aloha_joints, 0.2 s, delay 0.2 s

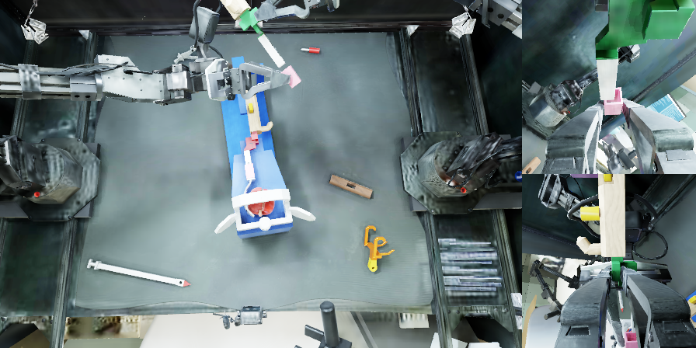R joints -40 -11 9 67 51 -16, 152 -28 395, -14 94 -31, 58 -17 -80, 8. L joints 16 5 28 22 -48 -74, 84 -64 330, -2 -98 22, -57 19 80, 17. Camera -198 -18 812, 25 -1 -97, -2 -100 1
[0.283, 0.082, 0.486, 0.385, -0.837, -1.289, 0.28, -0.703, -0.186, 0.162, 1.161, 0.884, -0.287, 0.13]

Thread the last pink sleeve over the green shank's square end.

[0.289, 0.080, 0.491, 0.391, -0.835, -1.293, 0.00, -0.702, -0.187, 0.158, 1.160, 0.885, -0.286, 0.00]
